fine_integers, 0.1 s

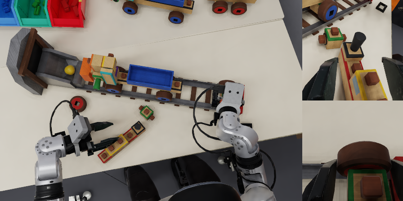R 319 -205 56, 80 -33 -51, -33 -94 8, 51. L 239 153 103, 16 -93 -34, -91 -27 31, 43. Camera 138 62 822, 23 -4 -97, -17 -98 0
31851,-20451,5647,25142,-3754,14046,5128,23883,15308,10318,17467,-10340,9217,4299

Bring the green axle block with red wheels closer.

32042,-20454,4859,25191,-3740,13876,1039,23876,15318,10330,17447,-10350,9225,4338
